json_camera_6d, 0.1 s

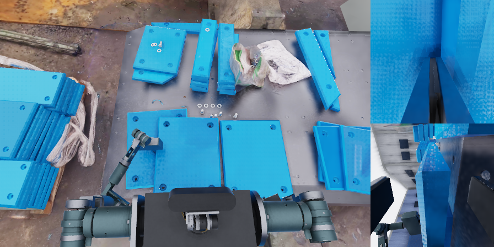R 189 439 1250, -7 -92 40, -2 40 92, 66. L -185 161 1366, 20 40 89, 98 -5 -20, 0. Camera 1396, 1 -36 -93
{"right": {"position": [0.189, 0.439, 1.250], "rotation": [0.998, -0.054, 0.042, -0.017, 0.397, 0.918], "gripper": 0.066}, "left": {"position": [-0.185, 0.161, 1.366], "rotation": [0.031, -0.916, 0.401, 0.979, -0.053, -0.196], "gripper": 0.000}}

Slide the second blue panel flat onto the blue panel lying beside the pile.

{"right": {"position": [0.187, 0.431, 1.256], "rotation": [0.998, -0.051, 0.040, -0.017, 0.396, 0.918], "gripper": 0.052}, "left": {"position": [-0.186, 0.154, 1.370], "rotation": [0.021, -0.915, 0.402, 0.982, -0.056, -0.180], "gripper": 0.000}}
